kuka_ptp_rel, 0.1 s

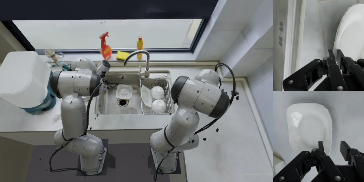R joints 5 8 -39 -149 -84 159 41, 363 -545 297, 4 -56 -83, -6 82 -56, 40. L joints -19 26 17 -129 41 138 -48, 494 334 247, -10 55 -83, -14 82 56, 12. Camera -147 -45 1421, 46 -1 -89, -2 -100 1

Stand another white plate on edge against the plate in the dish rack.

R: GRIP(40.2)
L: PTP_REL {A1 0.17, A2 -1.18, A3 -0.12, A4 -0.17, A5 -0.18, A6 -0.88, A7 0.64}
L: GRIP(0.0)
